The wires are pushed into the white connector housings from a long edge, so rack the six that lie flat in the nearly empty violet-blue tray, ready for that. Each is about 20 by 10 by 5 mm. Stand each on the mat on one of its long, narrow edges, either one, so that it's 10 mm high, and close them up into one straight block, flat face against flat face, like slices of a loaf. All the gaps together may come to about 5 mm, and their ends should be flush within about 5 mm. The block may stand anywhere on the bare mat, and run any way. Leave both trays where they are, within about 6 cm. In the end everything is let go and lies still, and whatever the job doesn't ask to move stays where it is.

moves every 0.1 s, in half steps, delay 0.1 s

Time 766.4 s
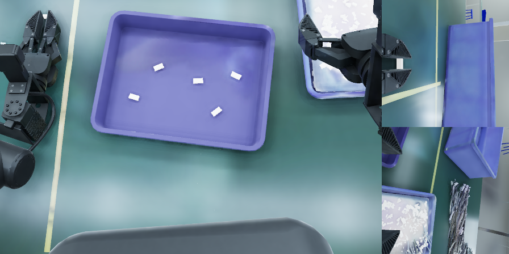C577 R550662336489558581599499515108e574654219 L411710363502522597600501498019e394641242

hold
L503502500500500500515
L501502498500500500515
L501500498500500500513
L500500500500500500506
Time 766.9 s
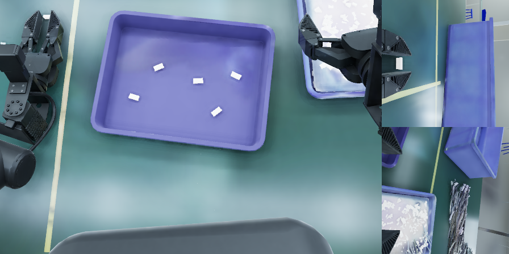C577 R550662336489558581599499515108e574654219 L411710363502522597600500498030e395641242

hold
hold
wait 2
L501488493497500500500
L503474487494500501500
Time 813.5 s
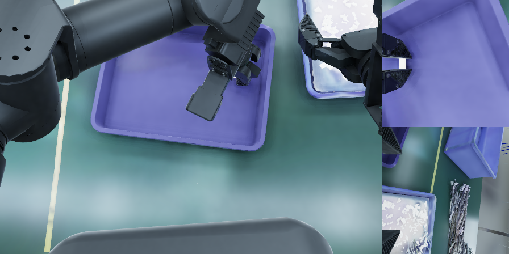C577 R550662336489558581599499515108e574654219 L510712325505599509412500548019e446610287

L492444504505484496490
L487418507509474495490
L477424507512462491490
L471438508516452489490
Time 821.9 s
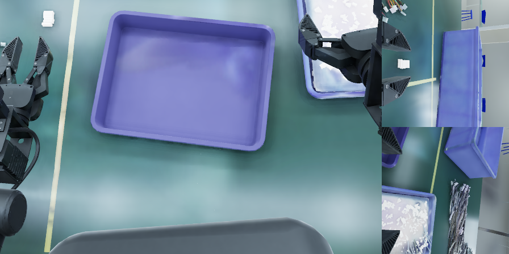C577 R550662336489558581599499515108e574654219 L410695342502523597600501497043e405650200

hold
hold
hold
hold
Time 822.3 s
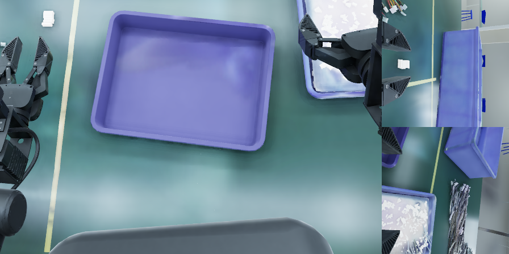C577 R550662336489558581599499515108e574654219 L410695342502523597600501497043e405650200

hold
hold
hold
hold
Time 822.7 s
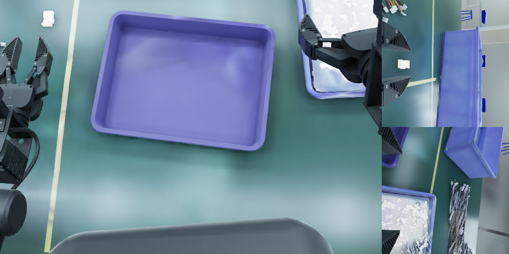C577 R550662336489558581599499515108e574654219 L410695342502523597600501497043e405650200

done
